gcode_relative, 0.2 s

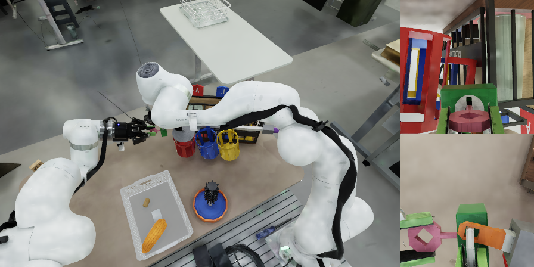R 638 -76 183, 16 -5 -99, -27 -96 0, 7. L 661 -34 144, -23 -92 -30, 97 -25 0, 32. Camera 21 49 943, 53 -27 -80, -45 -89 0

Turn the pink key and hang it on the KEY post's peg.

T1 G91 G1 X0.0 Y0.0 Z0.0 A0.0 B0.0 C0.0 S0.4
T2 G91 G1 X0.0 Y0.0 Z0.0 A-0.4 B-1.4 C-0.1 S0.0
